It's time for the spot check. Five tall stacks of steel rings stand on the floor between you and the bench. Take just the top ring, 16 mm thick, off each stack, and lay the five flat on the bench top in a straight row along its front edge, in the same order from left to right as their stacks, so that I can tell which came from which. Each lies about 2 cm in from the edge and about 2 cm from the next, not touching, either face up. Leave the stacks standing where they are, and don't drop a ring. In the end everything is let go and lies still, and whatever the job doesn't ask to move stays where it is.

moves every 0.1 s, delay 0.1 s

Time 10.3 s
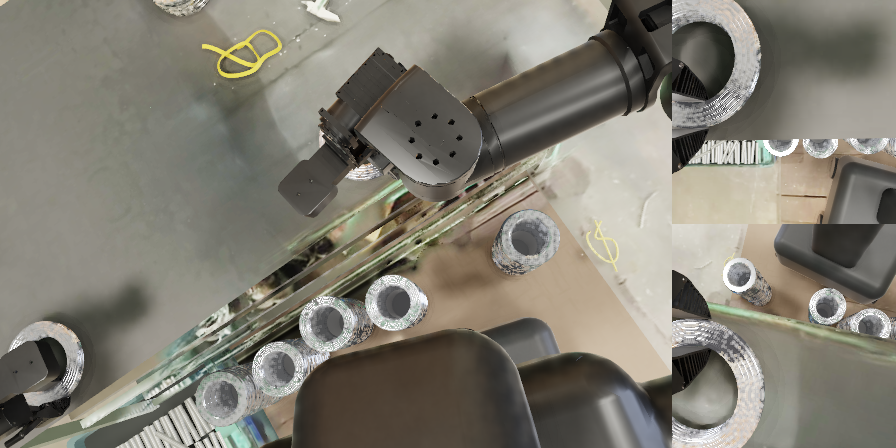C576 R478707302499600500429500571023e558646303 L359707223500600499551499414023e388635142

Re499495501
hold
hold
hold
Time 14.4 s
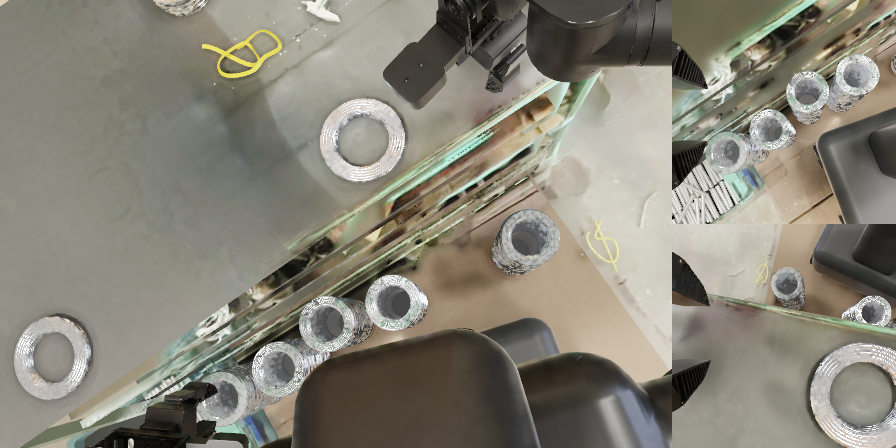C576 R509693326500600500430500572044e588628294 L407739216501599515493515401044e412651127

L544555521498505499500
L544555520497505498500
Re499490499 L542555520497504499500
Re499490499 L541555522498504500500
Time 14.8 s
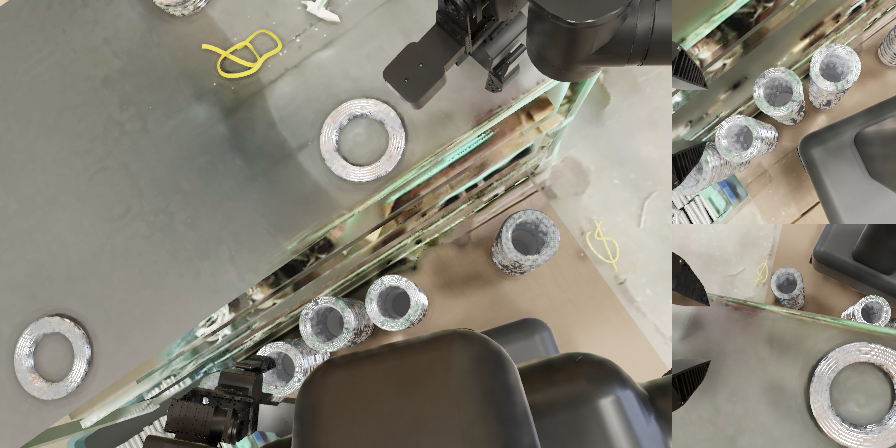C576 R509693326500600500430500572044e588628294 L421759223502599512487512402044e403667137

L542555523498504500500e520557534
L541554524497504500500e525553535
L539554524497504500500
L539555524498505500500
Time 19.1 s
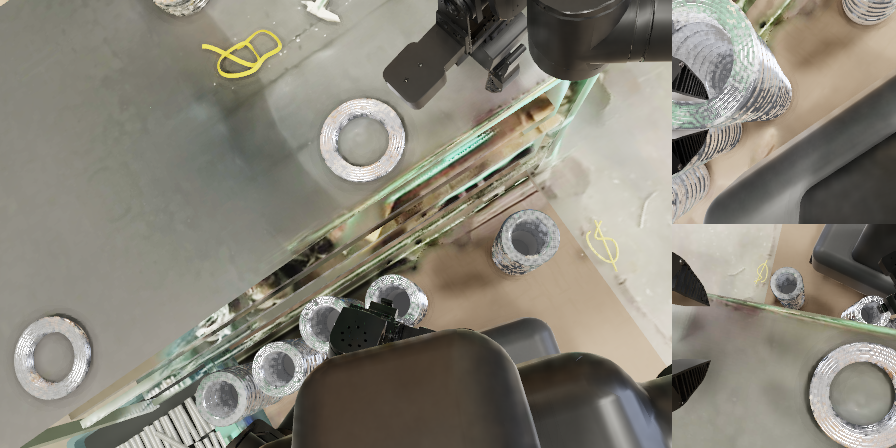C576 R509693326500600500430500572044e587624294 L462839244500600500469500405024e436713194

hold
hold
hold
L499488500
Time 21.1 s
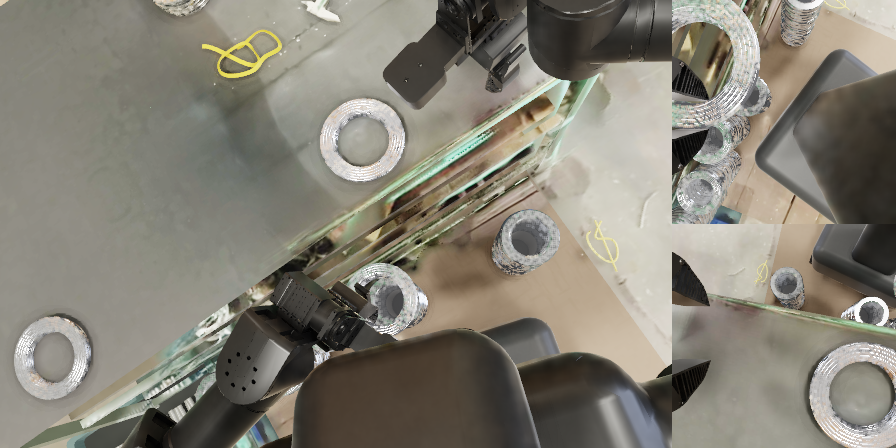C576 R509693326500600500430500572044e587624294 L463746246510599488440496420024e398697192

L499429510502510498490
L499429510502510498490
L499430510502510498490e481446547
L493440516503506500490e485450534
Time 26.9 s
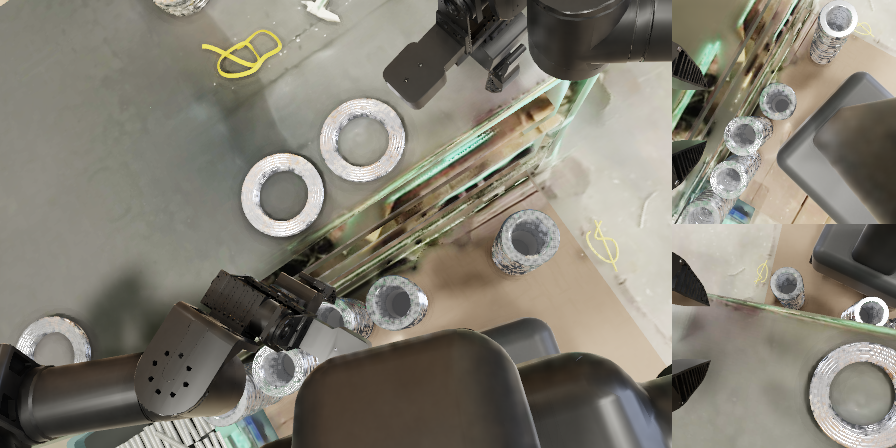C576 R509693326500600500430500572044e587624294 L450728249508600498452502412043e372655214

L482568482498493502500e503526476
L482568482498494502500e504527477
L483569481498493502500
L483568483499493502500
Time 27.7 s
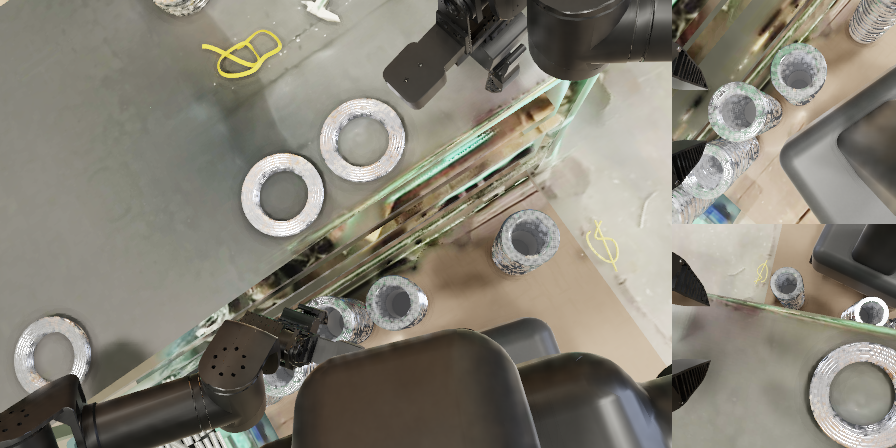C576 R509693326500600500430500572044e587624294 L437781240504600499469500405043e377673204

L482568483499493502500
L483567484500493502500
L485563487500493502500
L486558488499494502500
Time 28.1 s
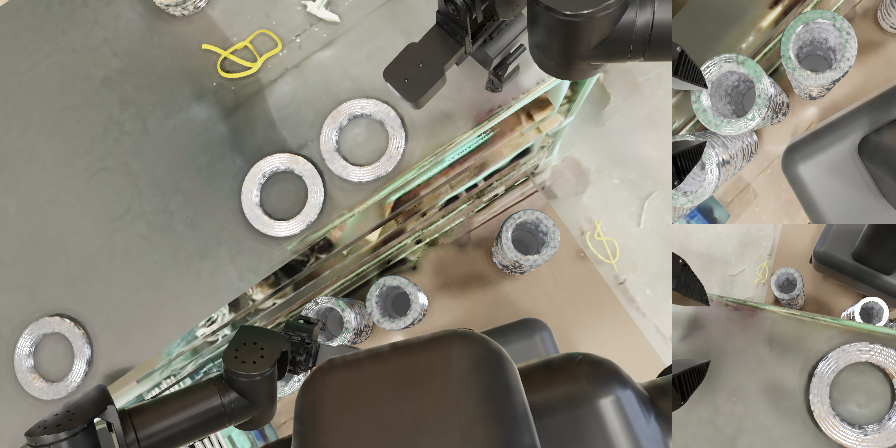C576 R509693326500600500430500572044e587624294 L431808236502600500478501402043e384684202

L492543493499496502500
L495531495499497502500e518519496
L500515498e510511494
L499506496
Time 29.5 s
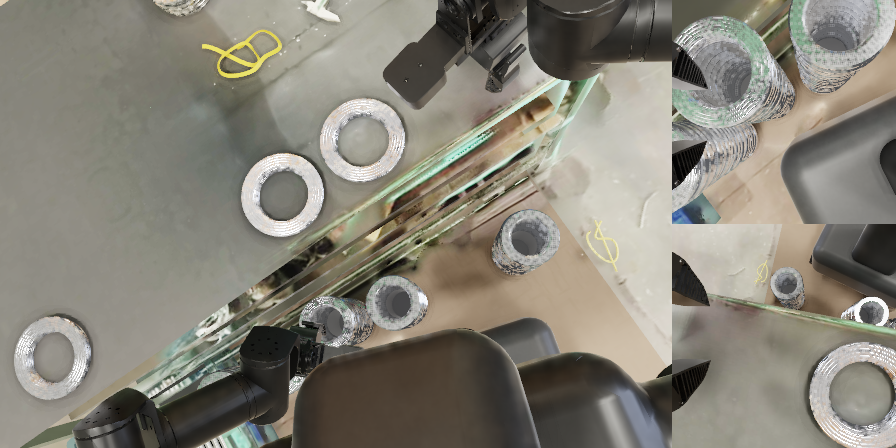C576 R509693326500600500430500572044e587624294 L428824233499600500484499401043e392693201

L501515498
L501517499
L501517499
L501517500
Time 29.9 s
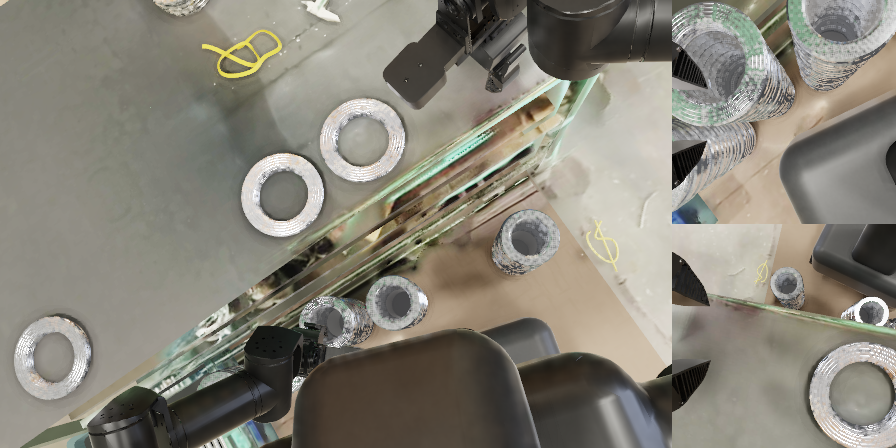C576 R509693326500600500430500572044e587624294 L428829233499600499484499401043e395696202

L500513500
L500509501
L500506501
L502503501
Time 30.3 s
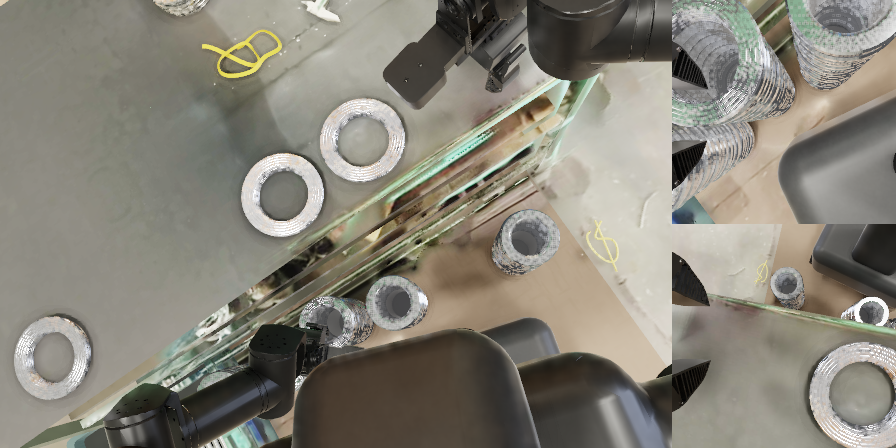C576 R509693326500600500430500572044e587624294 L428835233499600499484499401043e399698203

hold
hold
L501500501501500499460
L501499500501500499460
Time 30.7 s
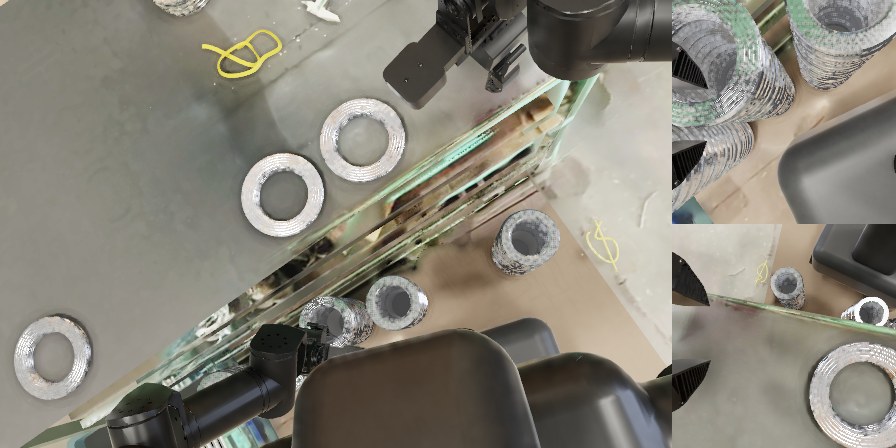C576 R509693326500600500430500572044e587624294 L428835233500600500484500401039e399699203

L500499499500500500466
L500500500500500500477
L500500501500500500477
L500500501500500500477
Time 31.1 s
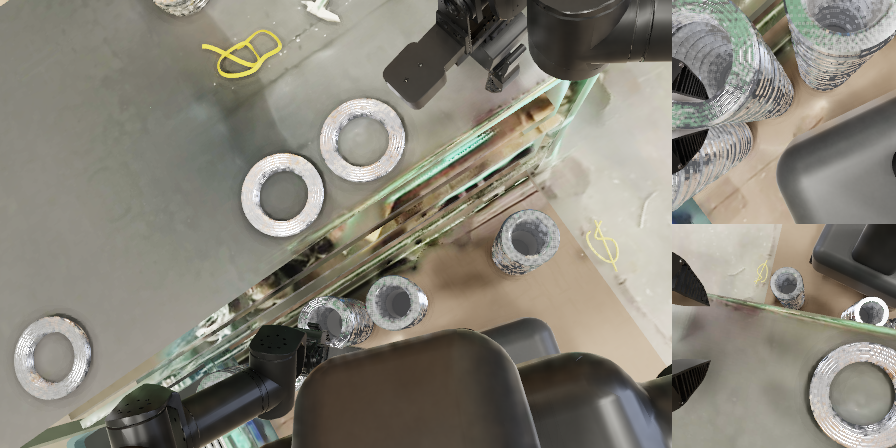C576 R509693326500600500430500572044e587624294 L428835232500600500484500401023e399699203

L501488499
L502476497
L502456497501502499490
L501441497501503498490
L499433496502504498490
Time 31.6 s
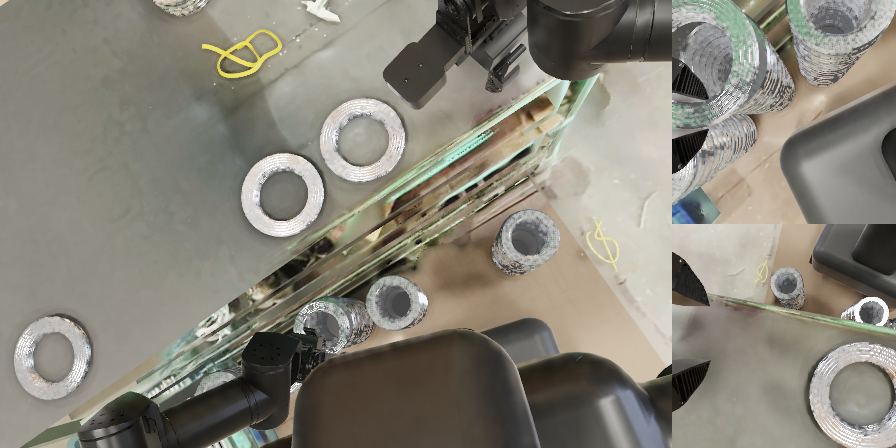C576 R509693326500600500430500572044e587624294 L428823230500600499483499402023e391692199

L498432496502504498490e467460473
L498432495501505497490e472458471
L497432495502505497490
L497432495502505497490
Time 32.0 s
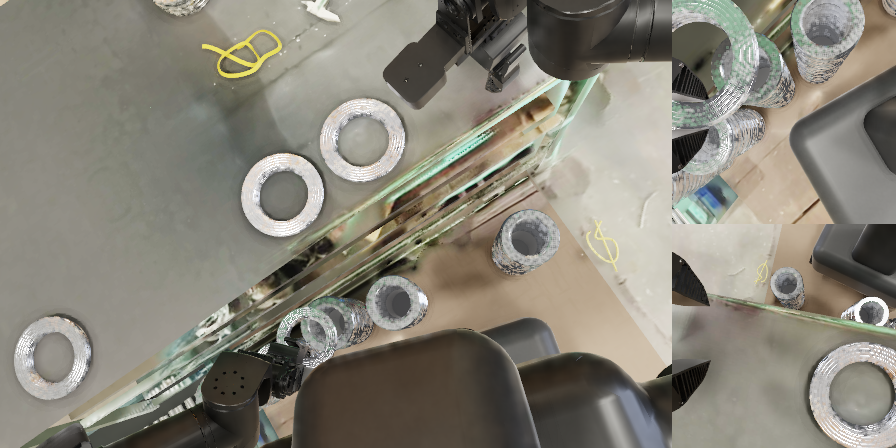C576 R509693326500600500430500572044e587624294 L425797226502600499476499403023e378675189

L497431496502505497490
L496431496502505497490
L496431497502505497490
L495431497502505498490
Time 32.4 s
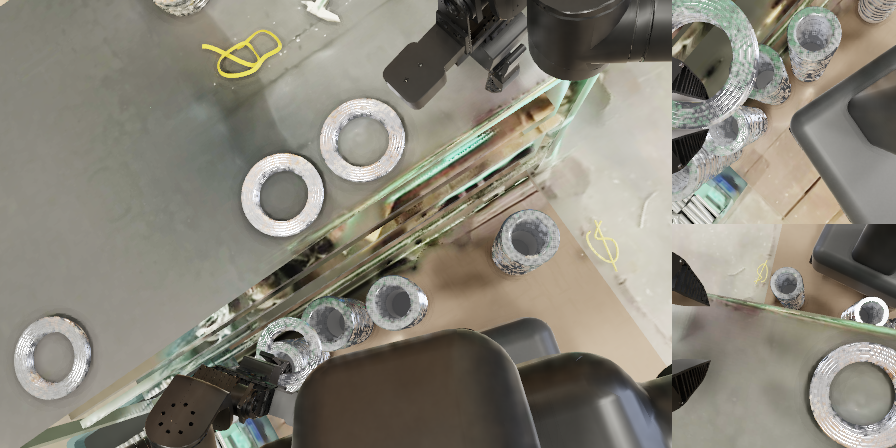C576 R509693326500600500430500572044e587624294 L423770222505600499470501405023e371654179

L495430497502505498490
L495431497502505498490
L494431497503505498490e519421477
L493431497503505499490e530416477
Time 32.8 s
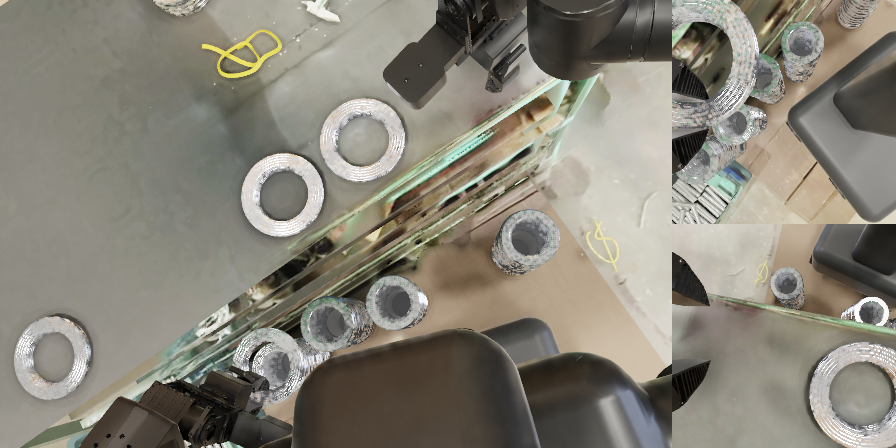C576 R509693326500600500430500572044e587624294 L421746218508600498465501407023e372632167

L492432494502507500490
L493434496502506500490
L490435501503505500490
L488448514503502501490e536473483
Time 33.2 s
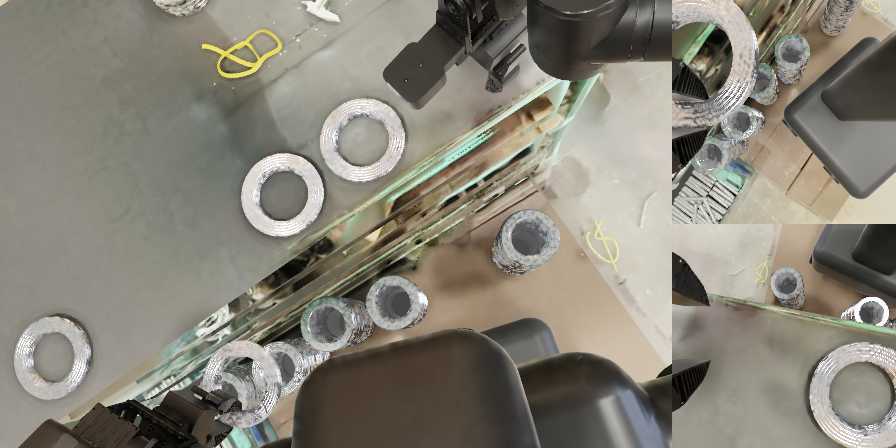C576 R509693326500600500430500572044e587624294 L419716215513599498458504410023e389601155

L485461526502499503490e512488499
L485482542501496505490
L488496555501494505490
L490504563501492505490
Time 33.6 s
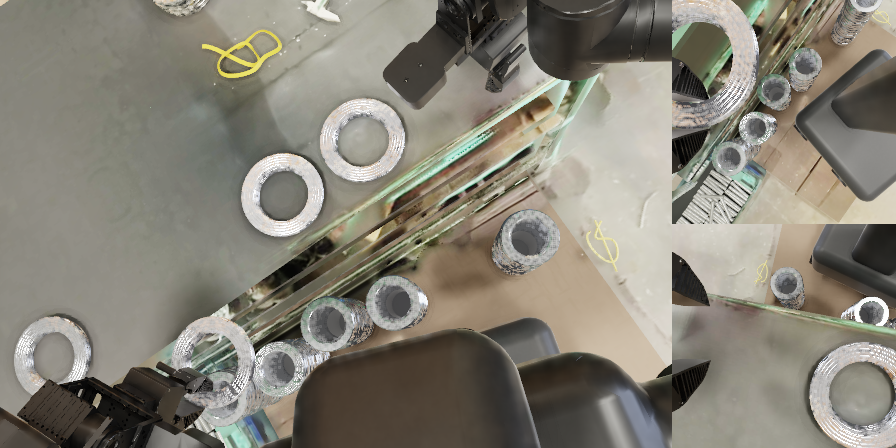C576 R509693326500600500430500572044e587624294 L414703226508600500461503408023e391599156

L491506565500492504490
L492506562500492503490e456563555
L493505559501492503490e468591548
L495504543501494502490
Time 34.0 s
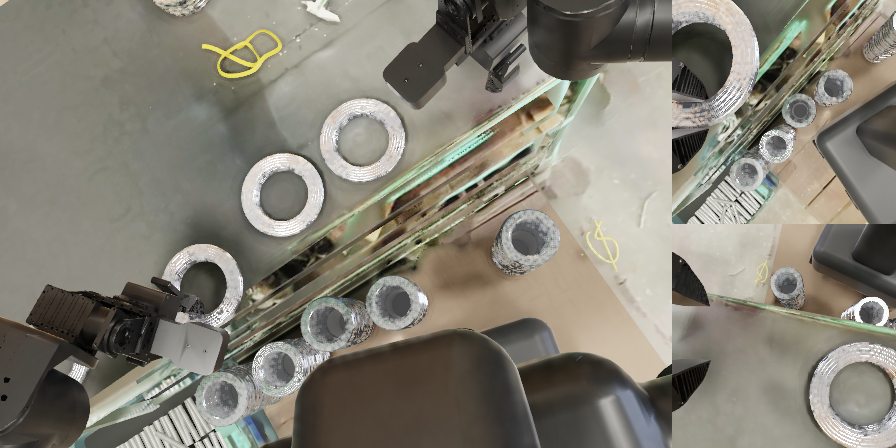C576 R509693326500600500430500572044e587624294 L409706251501600499472499404023e372623176

L500504530502495499490
L502502516501498498490e504543512
L500497509e500504506
L498497503
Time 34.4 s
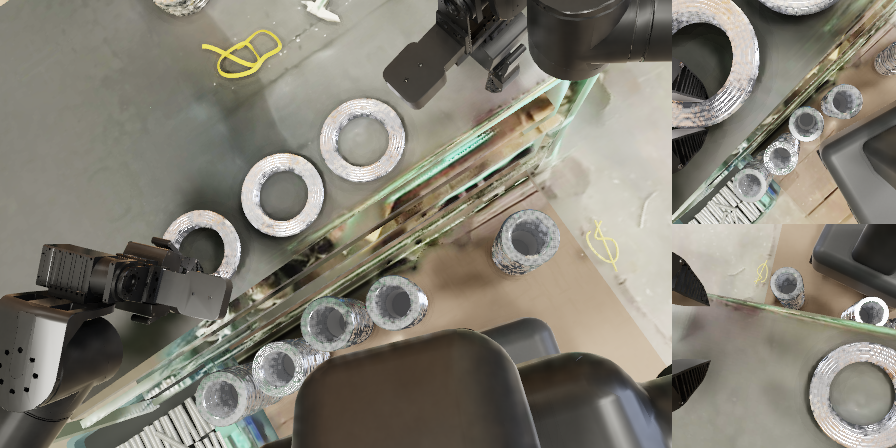C576 R509693326500600500430500572044e587624294 L409707260501600498477499403023e370654185

L499498503
L499498503
L499498503
L499498502
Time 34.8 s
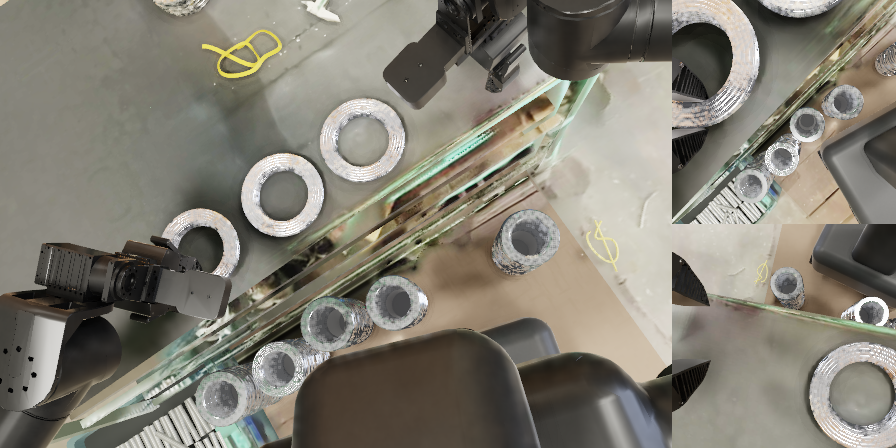C576 R509693326500600500430500572044e587624294 L409707260501600499477499403023e369653185

hold
hold
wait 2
L501506500
L501512499
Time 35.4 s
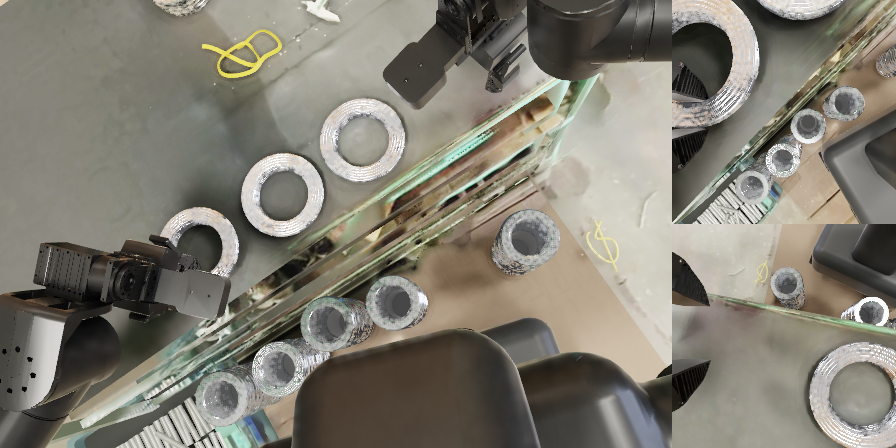C576 R509693326500600500430500572044e587624294 L408707261500600500477500403023e369653185

L502514498e499493499
L500512498e498492499
L499507499
L500505499
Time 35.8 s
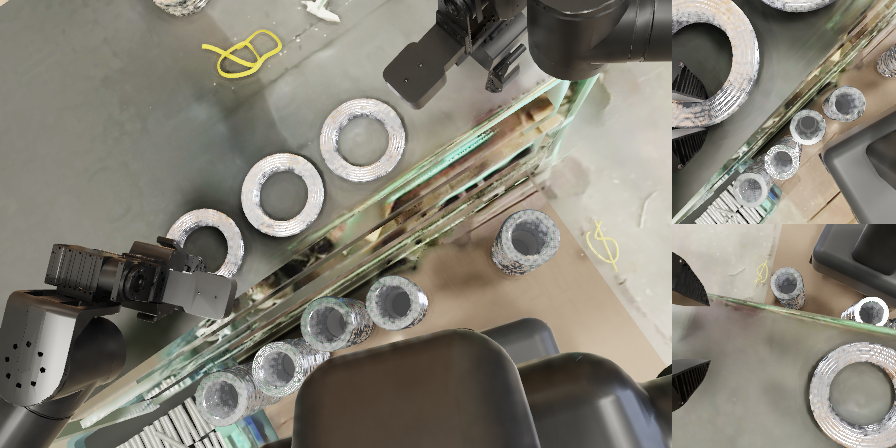C576 R509693326500600500430500572044e587624294 L409711261500600500476500403023e369652185

L500504499
L500503499
L500503498500499500522
L500502498500499500522
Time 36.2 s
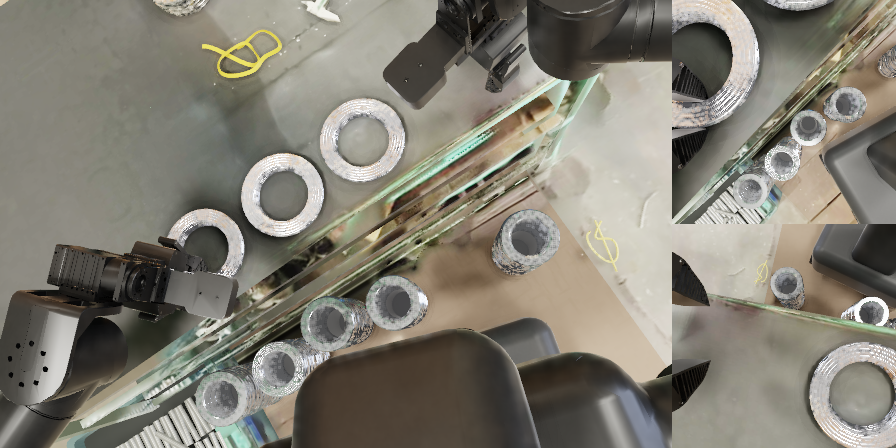C576 R509693326500600500430500572044e587624294 L409712261500600500477500403024e369652185

L500502498499500500519
L501503497498500500508
L501503497e499495501
L501502498e499493500
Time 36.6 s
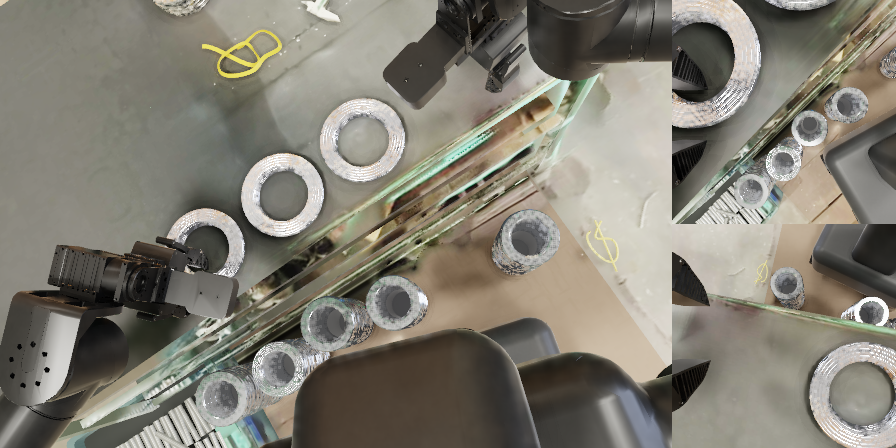C576 R509693326500600500430500572044e587624294 L409712261500600500477500403043e369652185

hold
hold
hold
hold
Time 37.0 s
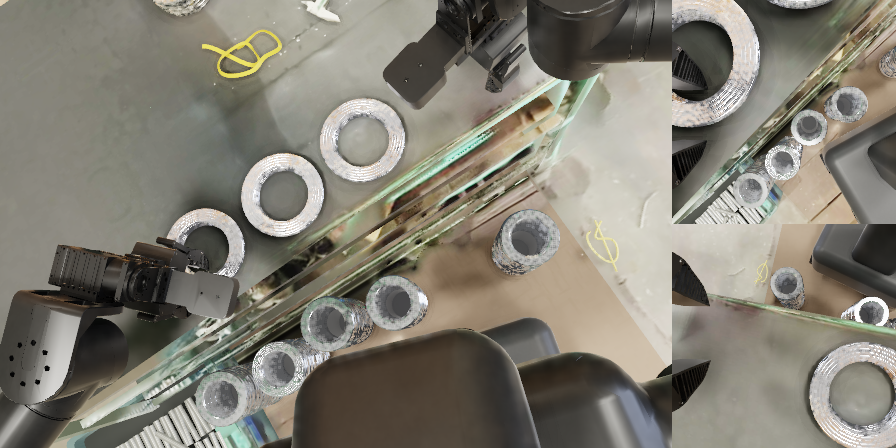C576 R509693326500600500430500572044e587624294 L409712261500600500477500403043e369651185

hold
hold
hold
hold
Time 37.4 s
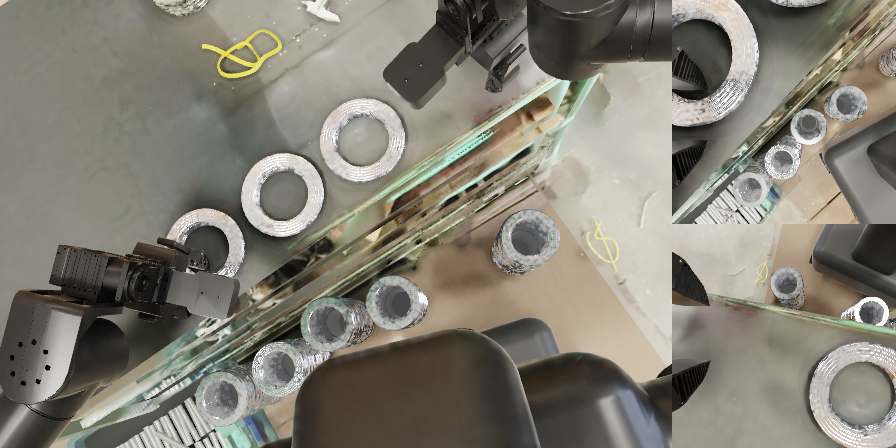C576 R509693326500600500430500572044e587624294 L409713261500600500477499403043e369650185

L500488500
L500475500
L499473487501499499500
L500477473502499497500
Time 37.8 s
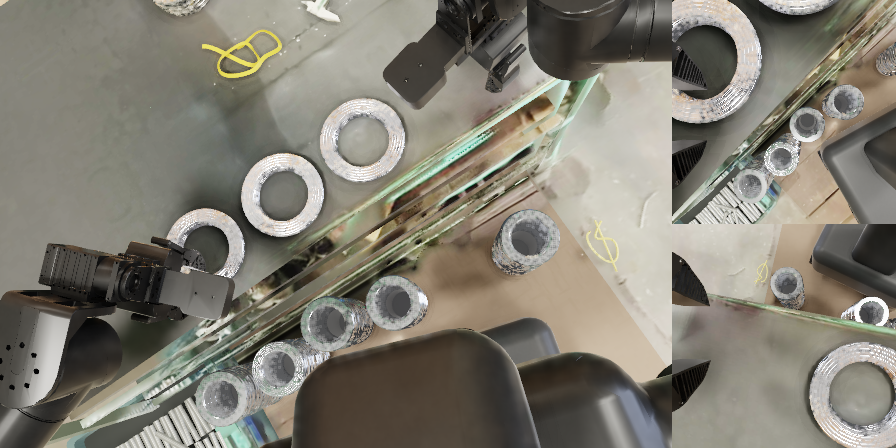C576 R509693326500600500430500572044e587624294 L409708260500600499477499403043e369649185

L498487451501498496500
L498495437500497495500
L497509436499495495500
L499519444499495495500
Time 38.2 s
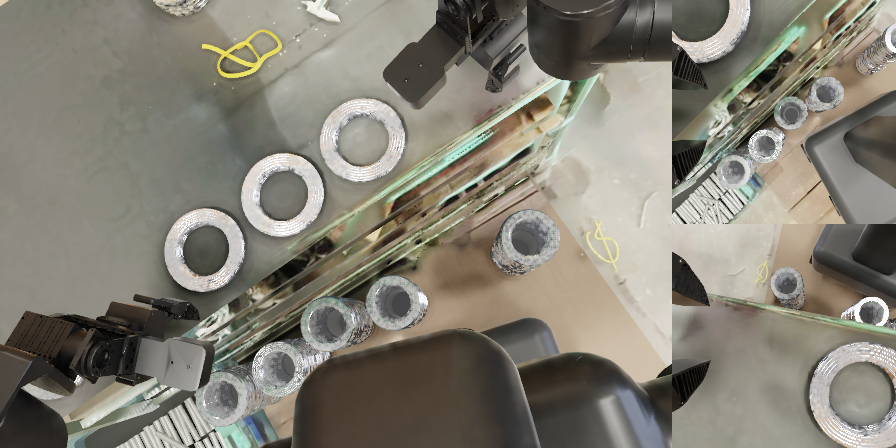C576 R509693326500600500430500572044e587624294 L410703241509600502480504402043e380606167

L499540458499496497500e515479497
L497555470499497499500e491497520
L499566474496498500500
L499569479497497500500
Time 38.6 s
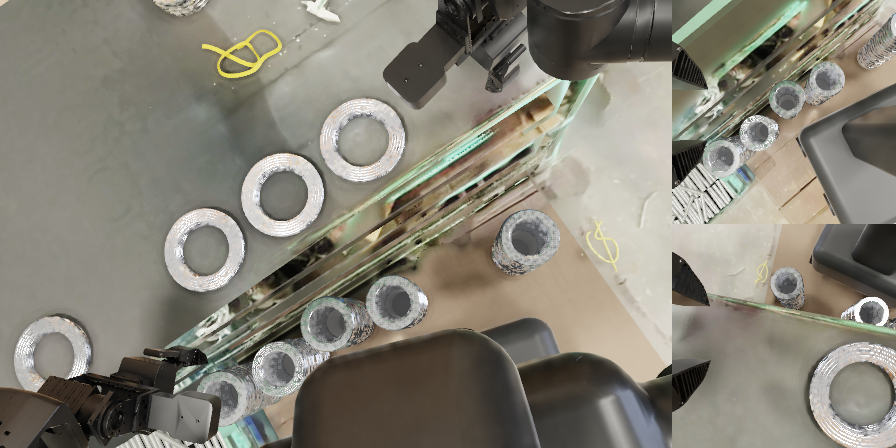C576 R509693326500600500430500572044e587624294 L408717228511599504484506401043e386598163

L500570482497497500500
L498570482497498500500
L498570483498498500500e478557520
L496570482498497501500e485559514
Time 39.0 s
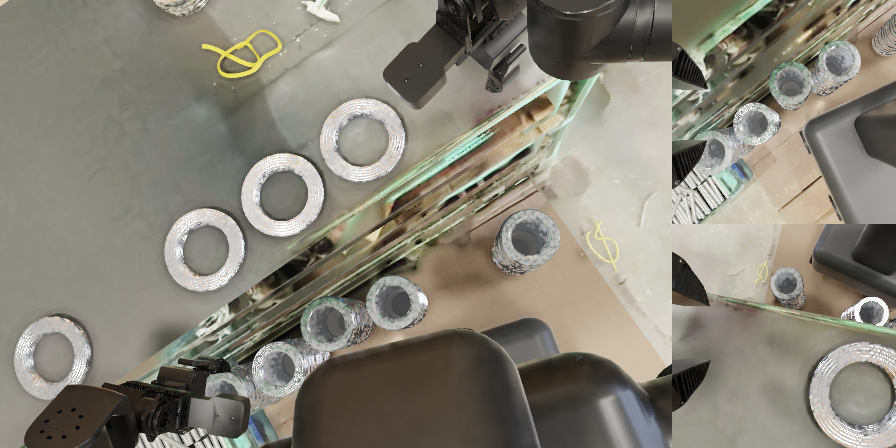C576 R509693326500600500430500572044e587624294 L406748222509600503487504401043e373620173

L496570482498498502500
L496570483498498502500
L496570483498498502500
L495570484498497502500
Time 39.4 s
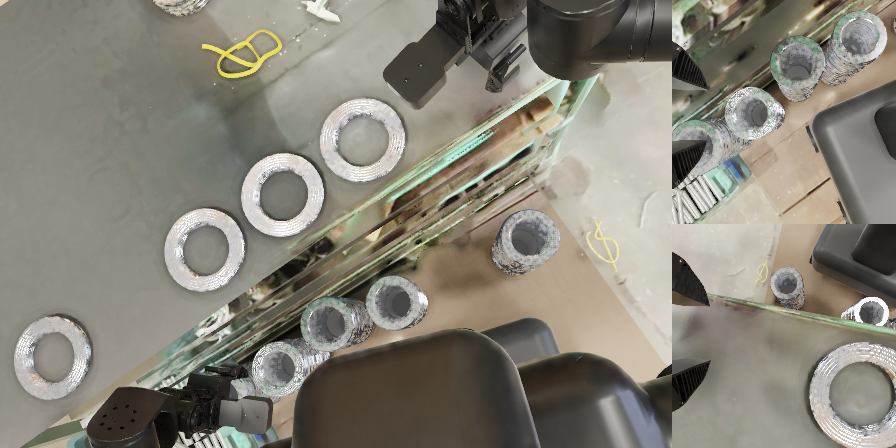C576 R509693326500600500430500572044e587624294 L404775217506600502490502401043e370644175

L495570484499497502500
L494570485
L495570484498498502500
L494569486498498503500e533557494
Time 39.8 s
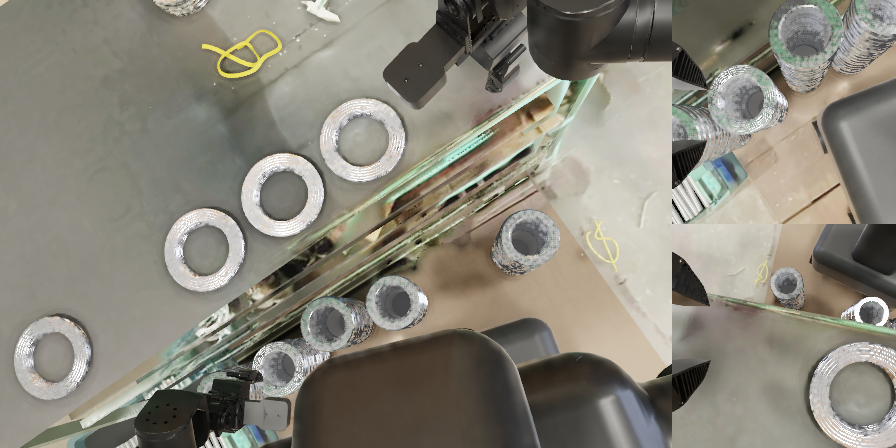C576 R509693326500600500430500572044e587624294 L402803212503600501493502400043e377668174

L496565492e537554497
L495561490498497502500
L496545494499497502500
L497531500
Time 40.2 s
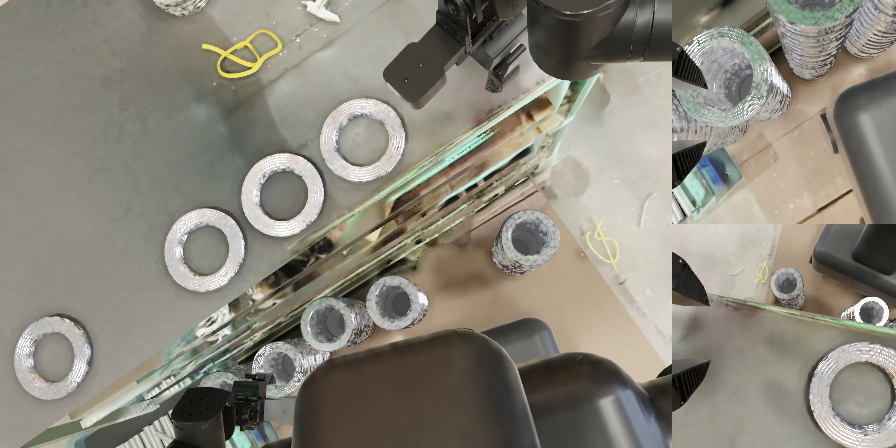C576 R509693326500600500430500572044e587624294 L401826208501600500494500400043e389686174

L497515499
L499505500
hold
hold
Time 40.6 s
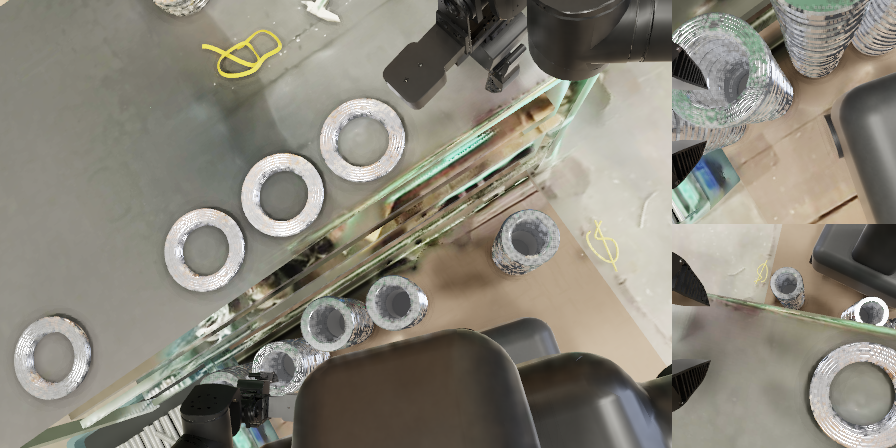C576 R509693326500600500430500572044e587624294 L401834208500600500496500400043e394693177

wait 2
L501509498
L500517497
L500519498
L498517499
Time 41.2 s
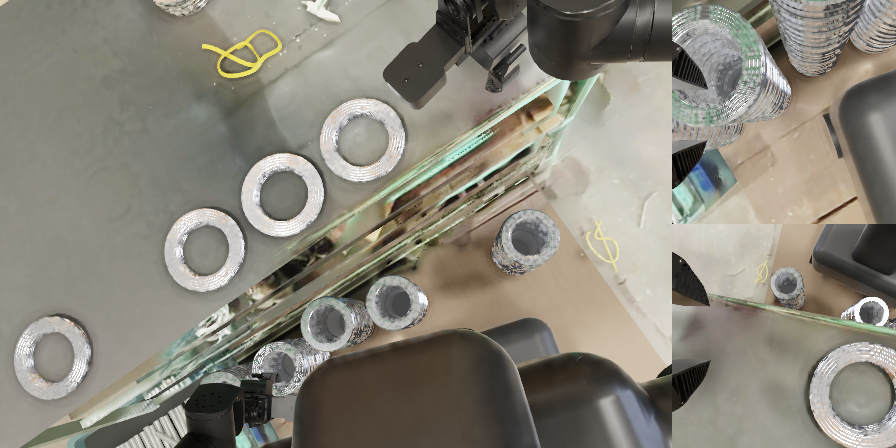C576 R509693326500600500430500572044e587624294 L401838208501600500496500400043e396695179

L498512500
L498509500
L499506500
L500503500
